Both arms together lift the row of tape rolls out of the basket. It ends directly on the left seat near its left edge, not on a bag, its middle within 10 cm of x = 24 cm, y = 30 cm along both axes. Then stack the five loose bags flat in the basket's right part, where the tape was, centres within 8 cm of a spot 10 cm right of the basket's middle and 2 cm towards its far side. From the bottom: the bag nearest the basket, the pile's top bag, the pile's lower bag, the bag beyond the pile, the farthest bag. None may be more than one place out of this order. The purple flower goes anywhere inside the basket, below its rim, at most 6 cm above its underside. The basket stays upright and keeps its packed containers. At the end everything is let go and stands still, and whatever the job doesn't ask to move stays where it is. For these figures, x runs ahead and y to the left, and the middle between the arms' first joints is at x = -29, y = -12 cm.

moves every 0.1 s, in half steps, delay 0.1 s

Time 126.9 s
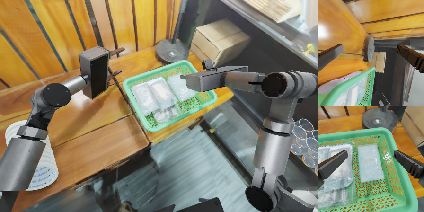C560 R544608345476570567594500533080e578601245 L477614363549531582516405526092e439592228

hold
hold
L508508502
L515514504
L519516505
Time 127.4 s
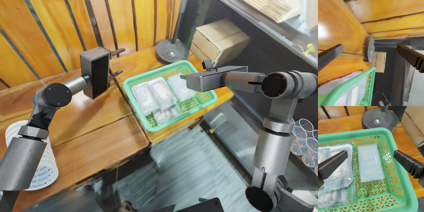C560 R544608345476570567594500533080e578601245 L478615363549531582516405526092e440592228

L519518507502498501500
L519516507
L519518505
L517520505
